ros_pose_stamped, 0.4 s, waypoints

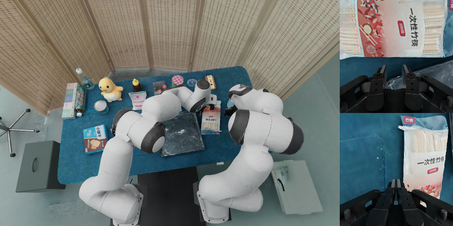R 473 -403 53, 6 37 -93, 17 91 38, 1. L 503 -226 57, -3 -9 -100, -98 18 1, 28. Camera 12 -8 1170, 40 -1 -91, -4 -100 -1
right_pose: {position: {x: 0.4729, y: -0.4029, z: 0.0533}, orientation: {x: 0.091, y: 0.977, z: 0.191, w: 0.013}}
right_gripper: {position: 0.0011}
left_pose: {position: {x: 0.5034, y: -0.2263, z: 0.0572}, orientation: {x: 0.639, y: -0.768, z: 0.028, w: 0.040}}
left_gripper: {position: 0.0276}

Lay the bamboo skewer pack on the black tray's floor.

right_pose: {position: {x: 0.4757, y: -0.3850, z: 0.0233}, orientation: {x: 0.091, y: 0.977, z: 0.190, w: 0.015}}
right_gripper: {position: 0.0002}
left_pose: {position: {x: 0.5032, y: -0.2303, z: 0.0252}, orientation: {x: 0.640, y: -0.767, z: 0.030, w: 0.039}}
left_gripper: {position: 0.0282}
